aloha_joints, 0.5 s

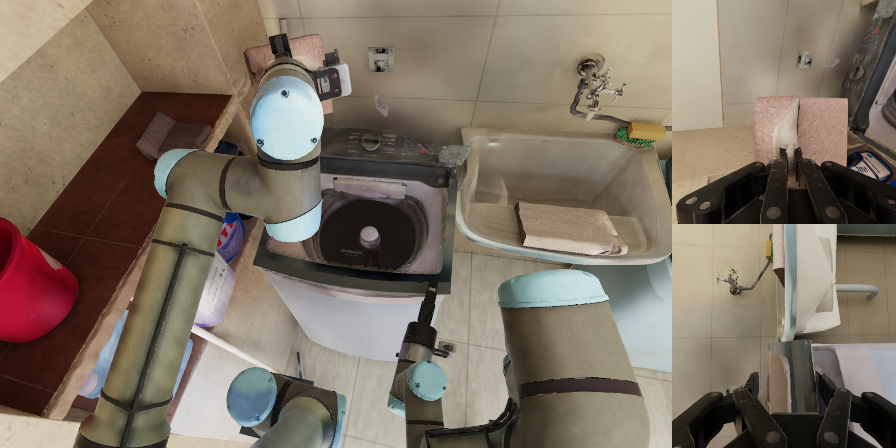R joints 9 -104 -146 -96 17 78, 358 -60 105, 99 -14 -7, -7 2 -100, 71. L joints -94 -68 -93 -45 114 260, 473 245 679, 85 34 -41, -38 -15 -91, 9. Camera -52 -3 1047, 51 22 -83, 21 -97 -13
[-1.637, -1.186, -1.630, -0.781, 1.982, 4.533, 0.11, 0.150, -1.821, -2.549, -1.670, 0.292, 1.362, 0.81]

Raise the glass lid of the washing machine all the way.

[-1.637, -1.186, -1.630, -0.781, 1.982, 4.533, 0.00, 0.133, -1.891, -2.526, -1.731, 0.264, 1.463, 0.80]
